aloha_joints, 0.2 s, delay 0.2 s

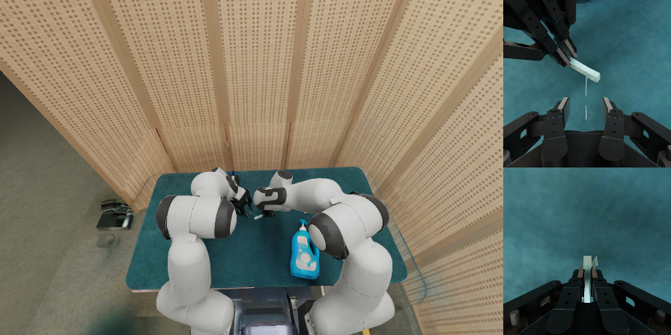R joints 15 18 11 -131 24 147 28, 461 17 76, -11 26 -96, -93 -38 0, 7. L joints -14 19 8 -129 -46 128 108, 476 102 75, -20 -51 -84, -84 52 -12, 40. Camera -89 46 1147, 63 4 -77, 3 -100 -2
[-0.239, 0.335, 0.138, -2.245, -0.801, 2.229, 1.880, 0.46, 0.258, 0.312, 0.200, -2.286, 0.417, 2.569, 0.490, 0.08]

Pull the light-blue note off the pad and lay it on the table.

[-0.239, 0.336, 0.140, -2.245, -0.804, 2.229, 1.881, 0.00, 0.258, 0.312, 0.200, -2.286, 0.417, 2.569, 0.492, 0.01]
